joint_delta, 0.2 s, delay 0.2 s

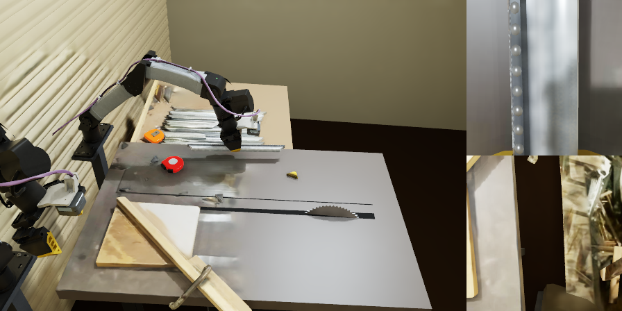R joints -12 76 98 -83 -6 -10, 274 -349 306, 48 0 -87, 0 -100 0, 93. L joints -5 140 127 -59 -3 -11, 545 272 54, 30 3 -95, 11 -99 1, 22. Camera 676 -855 958, -10 76 -64, 99 13 0

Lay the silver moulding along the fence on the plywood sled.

L472454552403498498478
